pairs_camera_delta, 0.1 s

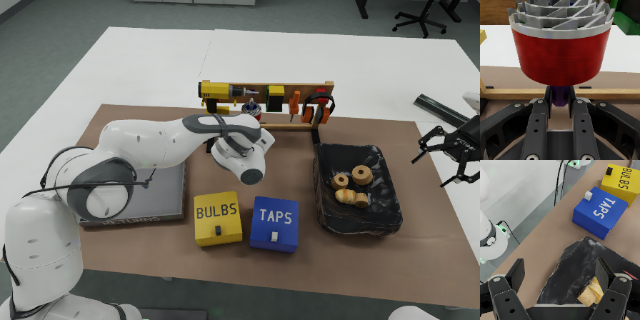R 468 35 613, -61 69 38, -49 -71 51, 78. L 44 -140 1019, 3 -56 83, 100 2 -2, 22. Camera 866, -1 -58 -81

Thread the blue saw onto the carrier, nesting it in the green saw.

R: position x=+0 y=+0 z=+0 rotation rx=+0.0 ry=+0.1 rz=+0.0 | L: position x=+1 y=+1 z=+11 rotation rx=-0.3 ry=+0.3 rz=-0.1 grip=-22
